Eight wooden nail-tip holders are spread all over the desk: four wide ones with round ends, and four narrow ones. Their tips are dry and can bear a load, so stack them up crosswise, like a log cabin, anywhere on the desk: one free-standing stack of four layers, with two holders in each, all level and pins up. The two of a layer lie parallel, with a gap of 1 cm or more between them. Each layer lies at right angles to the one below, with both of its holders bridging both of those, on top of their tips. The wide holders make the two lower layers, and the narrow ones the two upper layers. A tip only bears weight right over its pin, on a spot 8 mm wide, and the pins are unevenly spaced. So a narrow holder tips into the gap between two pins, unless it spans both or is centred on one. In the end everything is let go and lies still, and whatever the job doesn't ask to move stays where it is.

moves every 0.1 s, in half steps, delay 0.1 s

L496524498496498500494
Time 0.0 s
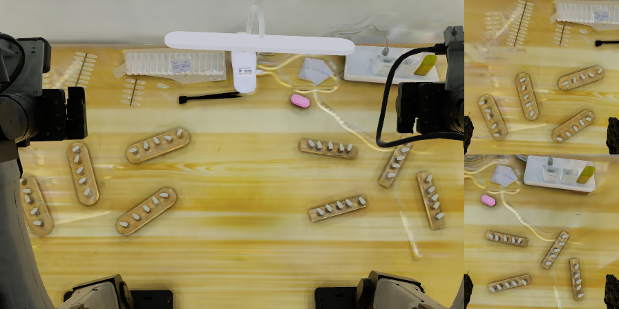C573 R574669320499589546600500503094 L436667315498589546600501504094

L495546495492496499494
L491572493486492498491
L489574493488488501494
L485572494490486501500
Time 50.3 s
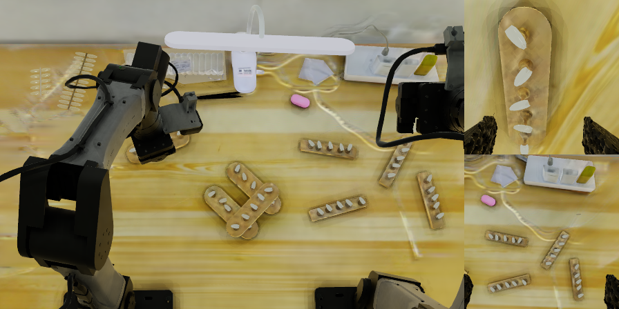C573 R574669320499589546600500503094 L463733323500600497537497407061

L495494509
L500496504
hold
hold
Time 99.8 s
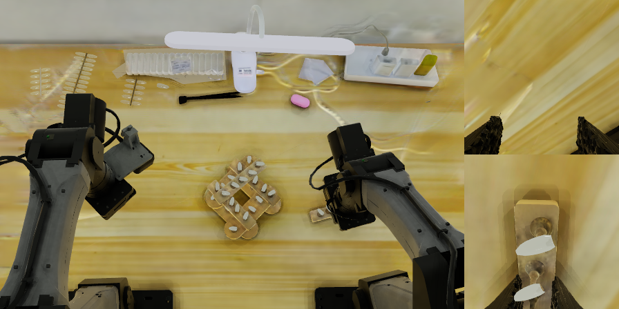C573 R554743294501600499527499404021 L448718295500600499572499431053

R500498500500500500492
R498498500500500502492
R498478500
R496460500
R478426499500494500490
R457396503502490502490
R426390497502478500490
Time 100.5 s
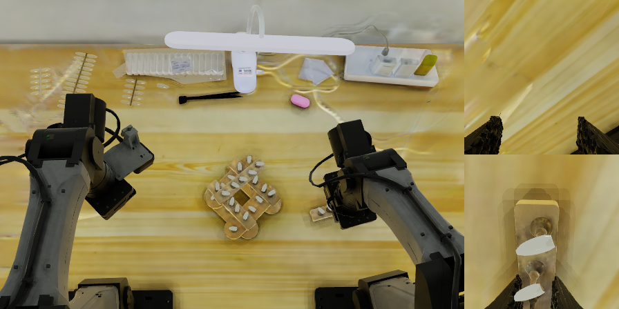C573 R552738295500600499529499404021 L448718295500600499572499431053

R409400485496472500490
R411426473492472497490
R420444474491478495490
R438464477491484495490
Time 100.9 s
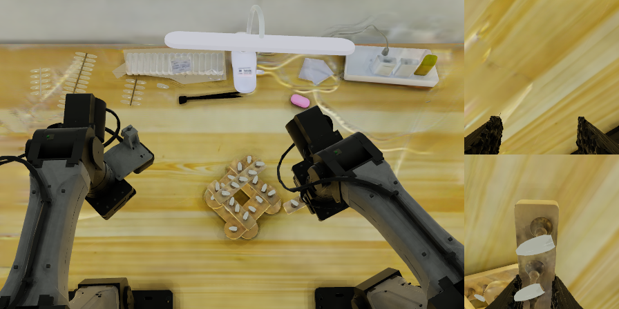C573 R537724297498600503547503412021 L448718295500600499572499431053

R436466482493480495490
R435466486495478495490
R445470489496482498490
R453474490496482498490
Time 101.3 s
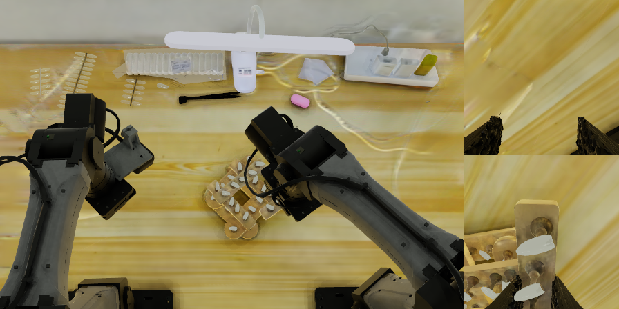C573 R525720295499600500560501420021 L448718295500600499572499431053

R463478490496482498490
R461478489496480498490
R473480491498482498490
R477484491498486498490
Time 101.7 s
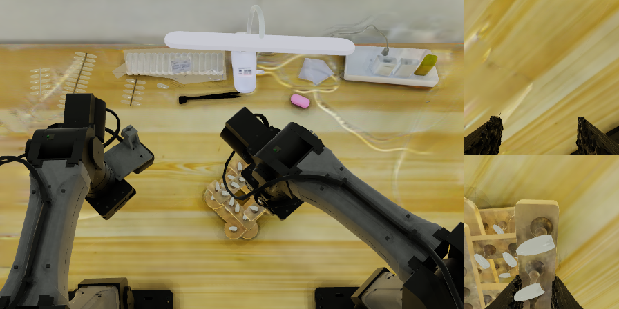C573 R518718295500600500566500425021 L448718295500600499572499431053

R481484492498488498490
R479486491498488498490
R479486493498488498490
R485486492498490498490
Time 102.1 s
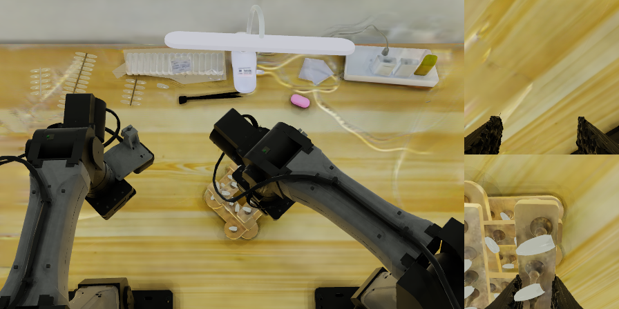C573 R515718295500600500570500429021 L448718295500600499572499431053

R485490494498492498490
R485494492498494498490
R485494494
R487492494
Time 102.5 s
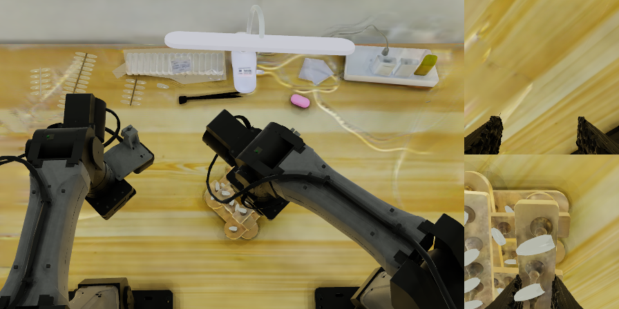C573 R513718294500600499572500430021 L448718295500600499572499431053

R490490497
R492488497
R492488497
R492488497
R492488497
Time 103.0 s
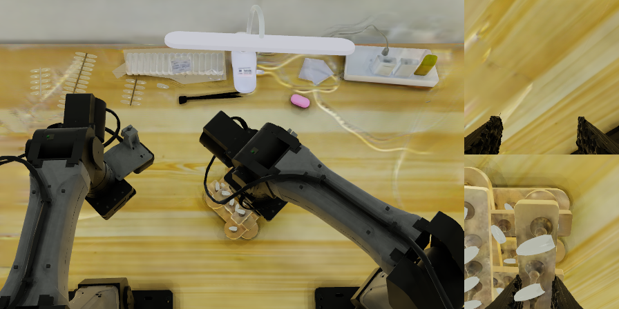C573 R513718294500600499572499431021 L448718295500600499572499431053

R496490498
R500496496
R504500497
R502500496
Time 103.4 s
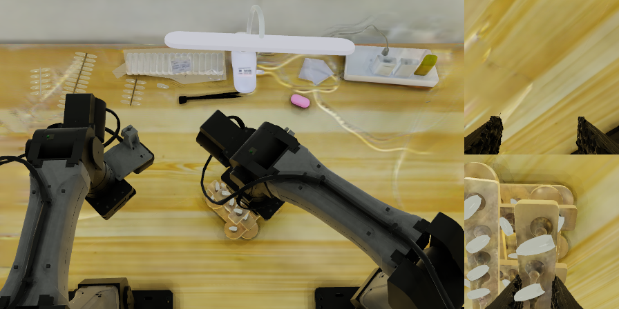C573 R512717294500600500573500432021 L448718295500600499572499431053

hold
hold
hold
hold
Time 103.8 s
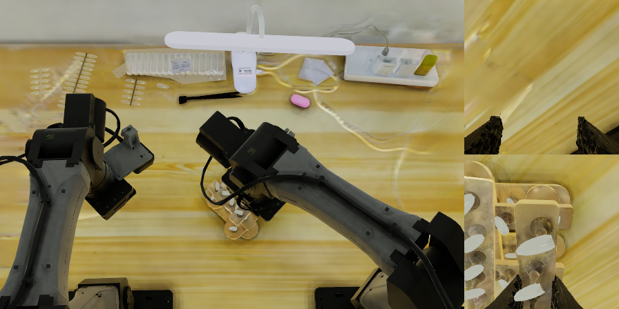C573 R512717294501600499573499432021 L448718295500600499572499431053

R500508500
R500516500
R500524500
R500532500
R500536500
R500534500
R498526502
R498522502
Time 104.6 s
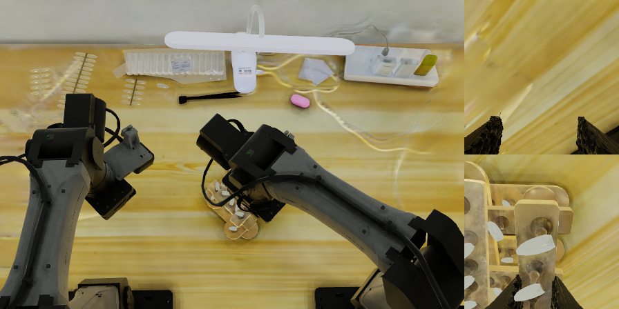C573 R512719293501600498573498432021 L448718295500600499572499431053

R498520502
R500518500
R500518500
R500518500
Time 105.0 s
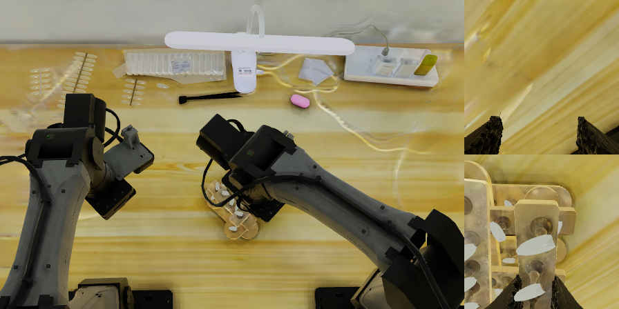C573 R512720294501600499573499432021 L448718295500600499572499431053

R500514500
R498508502
R498504502500502500516
R498502502500502500516
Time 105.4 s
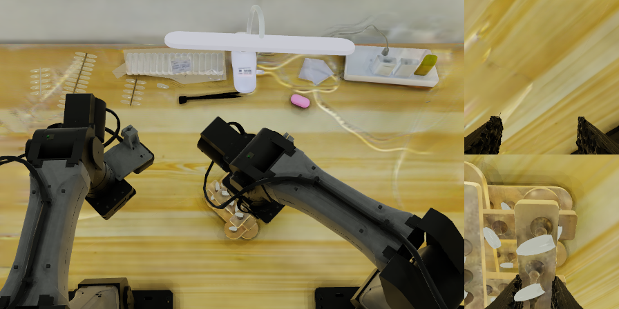C573 R512722293501600499573499432021 L448718295500600499572499431053

R500500500500500500511
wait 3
R500490498
R500480498
R500468498
R502454500
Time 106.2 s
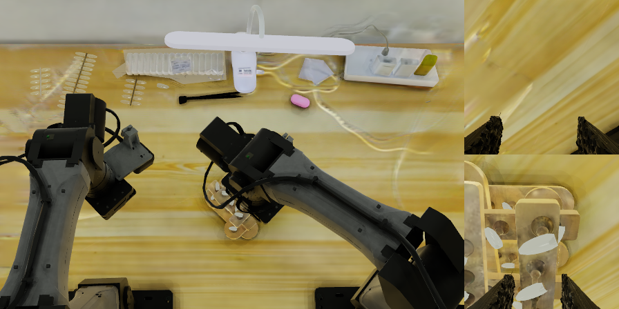C573 R512722294501600499573499431035 L448718295500600499572499431053

R502440500
R504436498
R506440499
R506444499498502498500
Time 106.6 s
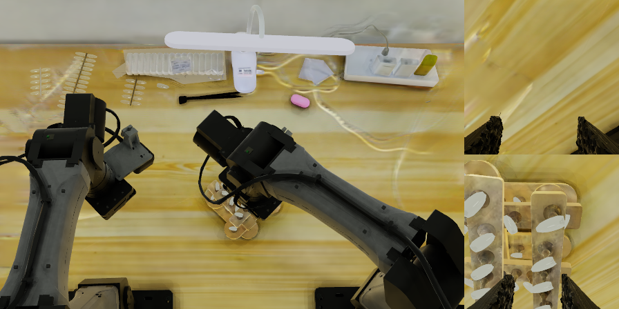C573 R510716295500600500573500431035 L448718295500600499572499431053

R499454510498506498500
R494464519498510498500
R496478516497510496500
R496488516495510495500
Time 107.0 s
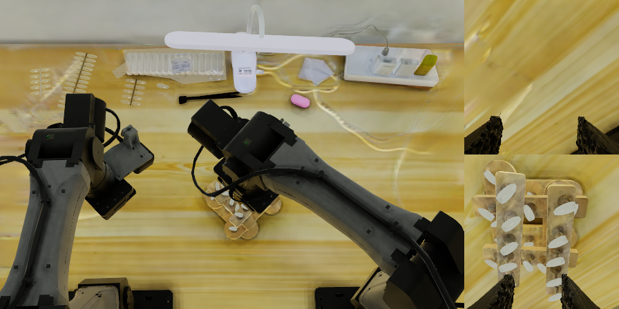C573 R508711297498600501572502431035 L448718295500600499572499431053

R498490516497510496500
R496488520498510496500
R498488520498510498500
R500488520498510498500
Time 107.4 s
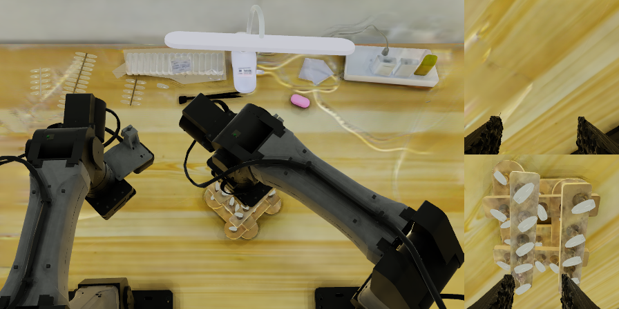C573 R505711299500600500570500429035 L448718295500600499572499431053

R502490520498510498500
R502492520498510498500
R504492517498510498500
R504492515498508498500
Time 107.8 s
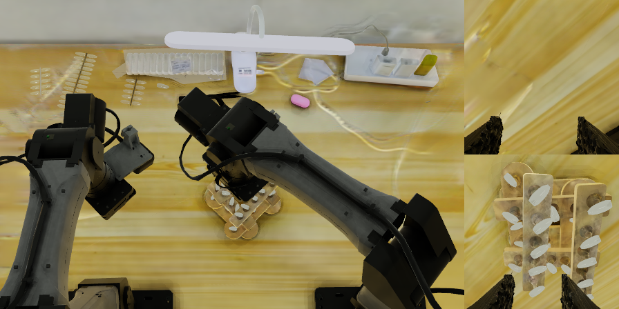C573 R504712301500600500569500427035 L448718295500600499572499431053

R507490513498508498500
R509488511498506498500
R509488509498506498500
R509488509
